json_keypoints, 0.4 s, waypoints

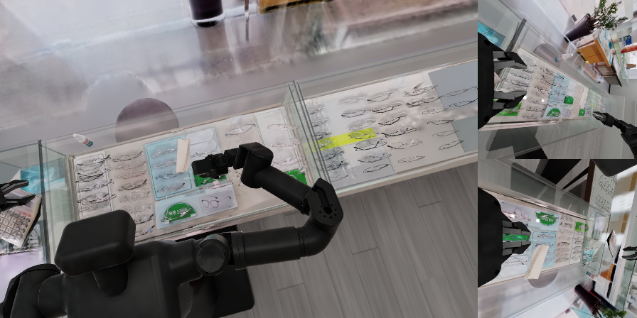R 289 -221 96, 9 64 -77, 99 4 15, 15. L 366 402 147, 24 -67 -70, -94 -34 0, 49. Camera 42 -313 1155, 24 -5 -97, -25 -97 -1
{"right": {"points": [277.5, -297.4, 188.1, 271.5, -221.9, 93.5, 306.2, -220.6, 98.8]}, "left": {"points": [337.8, 482.5, 231.1, 333.8, 390.4, 146.9, 398.8, 413.8, 146.6]}}

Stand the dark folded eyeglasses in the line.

{"right": {"points": [281.7, -417.0, 180.7, 276.1, -343.4, 84.4, 311.7, -343.0, 89.4]}, "left": {"points": [337.7, 482.5, 231.0, 333.5, 390.3, 146.8, 399.2, 414.0, 146.5]}}
